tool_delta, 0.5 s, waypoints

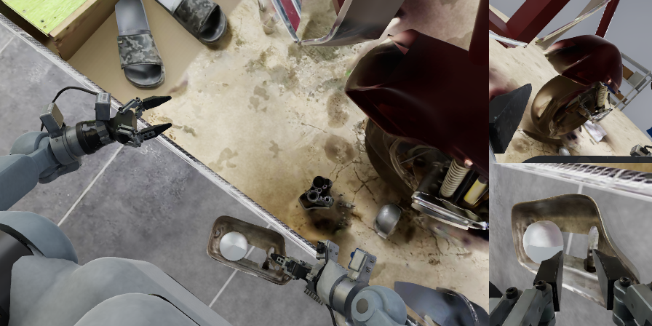R 76 1272 31, -57 74 34, 72 66 -23, 28. L -146 1077 316, 95 -14 28, 11 -66 -74, 101. Camera 1499, 0 98 19, 100 0 0

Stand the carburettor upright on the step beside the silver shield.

R570530484477512498553 L500500500500500500501
